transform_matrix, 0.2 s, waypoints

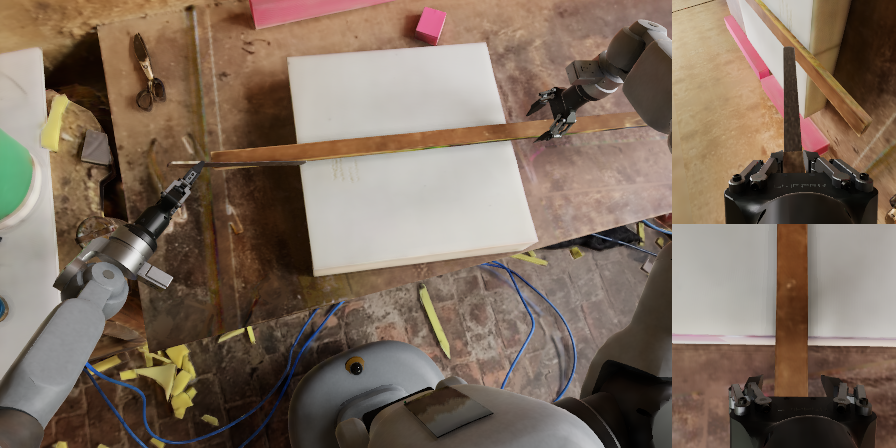R 519 -560 110, 5 22 -97, 97 -22 0, 71. L 619 214 246, 64 -72 -26, 14 44 -89, 24. Camera 209 138 1099, 24 -15 -96, -36 -93 6
right matrix: 0.217 0.975 0.053 0.519 0.949 -0.224 0.222 -0.560 0.228 0.002 -0.974 0.110; gripper: 0.071
left matrix: -0.756 0.136 0.640 0.619 -0.533 0.441 -0.722 0.214 -0.381 -0.887 -0.261 0.246; gripper: 0.024

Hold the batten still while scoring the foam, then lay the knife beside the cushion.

right matrix: 0.228 0.973 0.047 0.517 0.949 -0.232 0.215 -0.568 0.220 -0.004 -0.975 0.108; gripper: 0.072
left matrix: -0.756 0.137 0.641 0.620 -0.534 0.438 -0.723 0.213 -0.380 -0.888 -0.258 0.246; gripper: 0.005
